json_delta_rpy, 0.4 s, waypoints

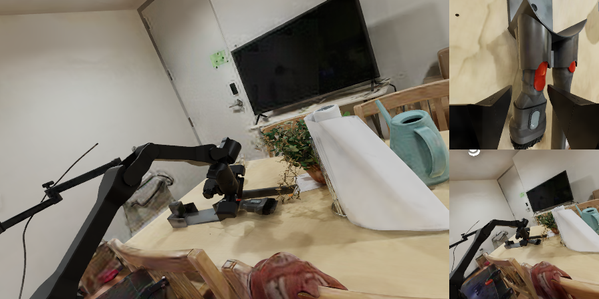R 544 219 60, 26 41 -87, 79 43 44, 48. Camera 156 -549 437, 47 86 -22, 76 -52 -39

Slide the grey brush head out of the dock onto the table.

{"arm": {"position": {"x": 9.6, "y": 5.1, "z": -21.2}, "rotation": {"roll": 0.0, "pitch": 0.0, "yaw": 0.2}}}
